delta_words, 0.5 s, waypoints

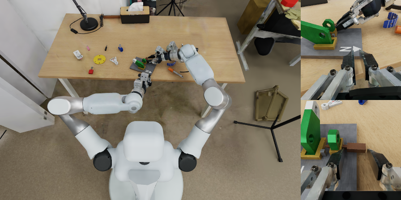R -9 855 788, -81 52 28, 35 3 94, 40. L -3 846 653, 27 35 90, 96 0 -28, 9. Camera 877, 1 88 48, 100 -1 0

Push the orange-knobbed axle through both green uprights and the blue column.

R right 45 up 18 near 20 tipnear 2 cw 3 tipright 4 close 6 L left 49 up 19 away 22 tipaway 5 cw 5 tipright 2 open 41
